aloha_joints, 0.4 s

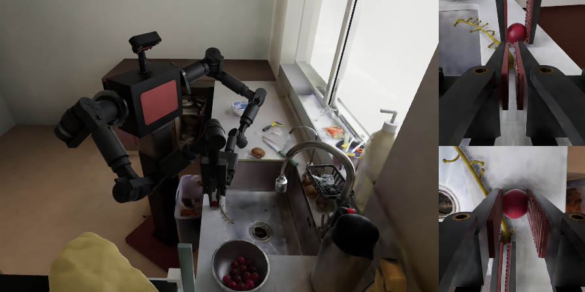R joints -39 70 86 -90 43 129 106, 486 -209 21, 0 0 -100, -90 -43 -1, 22. L joints 26 69 -4 -82 49 18 -123, 472 -157 16, 36 -89 -28, -93 -37 0, 4. Camera 929 -826 824, -46 68 -57, 83 56 0
[0.456, 1.206, -0.068, -1.429, 0.849, 0.317, -2.139, 0.05, -0.689, 1.227, 1.507, -1.563, 0.744, 2.247, 1.857, 0.25]

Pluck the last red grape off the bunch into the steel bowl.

[0.456, 1.207, -0.068, -1.429, 0.850, 0.316, -2.139, 0.00, -0.706, 1.211, 1.524, -1.600, 0.765, 2.281, 1.866, 0.24]
